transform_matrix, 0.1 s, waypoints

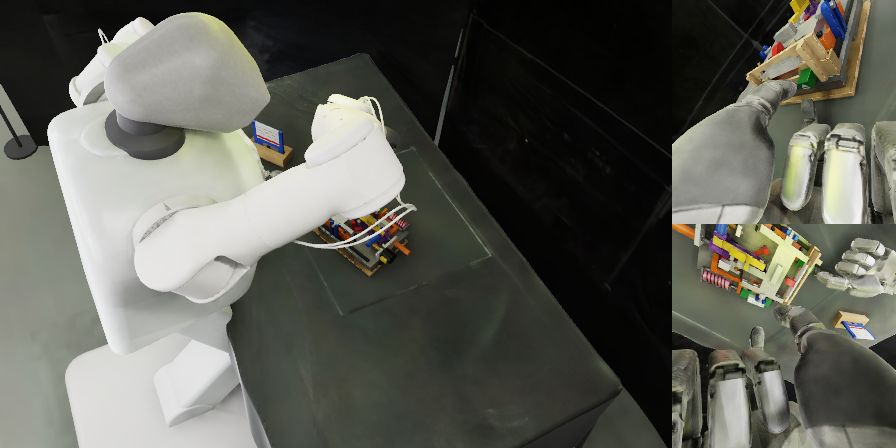R 427 5 212, -7 -8 -99, -100 -5 8, 24, tips -48 -79 197, -45 -110 197, -27 -77 97, -8 -80 92, 11 -86 81. L 342 88 51, 61 -79 -7, -10 2 -100, 16, tips -45 81 193, -45 104 192, -27 78 98, -5 79 94, 13 85 84. Camera -59 -776 1223, 29 53 -80, 89 -46 1
right matrix: 0.057 -0.996 -0.073 0.427 -0.995 -0.051 -0.081 0.005 0.076 0.077 -0.994 0.212; gripper: 0.024; thumb: -0.048 -0.079 0.197; index: -0.045 -0.110 0.197; middle: -0.027 -0.077 0.097; ring: -0.008 -0.080 0.092; little: 0.011 -0.086 0.081
left matrix: -0.789 -0.096 0.607 0.342 -0.610 0.016 -0.792 0.088 0.066 -0.995 -0.071 0.051; gripper: 0.016; thumb: -0.045 0.081 0.193; index: -0.045 0.104 0.192; middle: -0.027 0.078 0.098; ring: -0.005 0.079 0.094; little: 0.013 0.085 0.084

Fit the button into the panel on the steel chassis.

right matrix: 0.068 -0.996 -0.060 0.427 -0.995 -0.063 -0.077 0.005 0.073 0.065 -0.995 0.211; gripper: 0.027; thumb: -0.048 -0.080 0.197; index: -0.044 -0.109 0.196; ring: -0.008 -0.079 0.092
left matrix: -0.810 -0.201 0.550 0.340 -0.574 0.081 -0.815 0.093 0.119 -0.976 -0.181 0.061; gripper: 0.022; thumb: -0.046 0.079 0.194; index: -0.046 0.105 0.192
